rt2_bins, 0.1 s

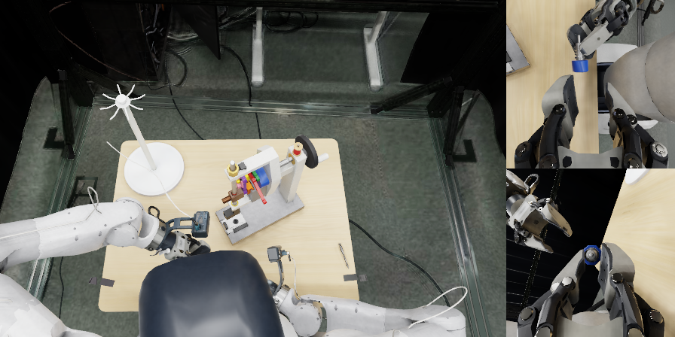R 261 -9 163, 58 81 -4, 32 -27 -91, 16. L 264 58 210, -24 -74 -62, -93 -1 36, 33. Camera 17 -44 1255, 44 -3 -90, -1 -100 2

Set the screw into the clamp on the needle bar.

0 132 136 128 136 147 126 255 130 145 133 119 147 137 190
